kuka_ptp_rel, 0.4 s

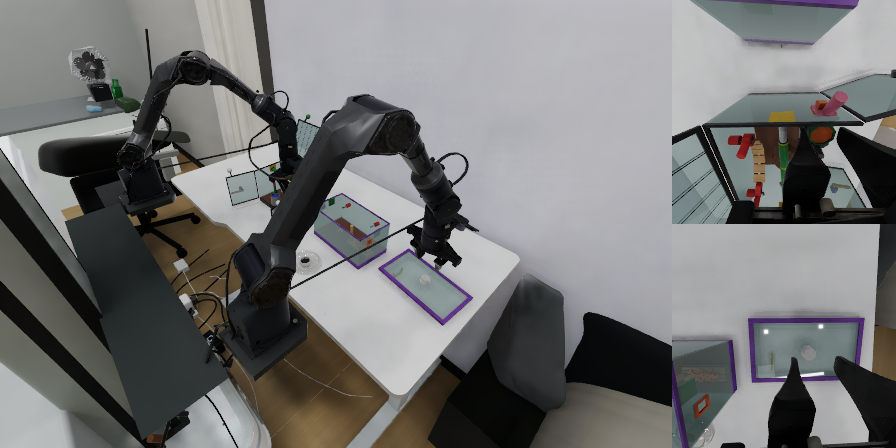R joints -15 127 -72 16 26 -22, 420 -378 93, 23 6 -97, -7 -99 -8, 47. L joints -28 128 -80 3 48 58, 351 105 113, -1 2 -100, -100 0 1, 41. Camera -149 -625 653, 55 57 -61, 72 -69 0

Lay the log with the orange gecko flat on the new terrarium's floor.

R: GRIP(48.4)
L: PTP_REL {A1 -1.67, A2 -4.70, A3 -5.91, A4 -3.56, A5 7.44, A6 1.48}
L: GRIP(42.0)
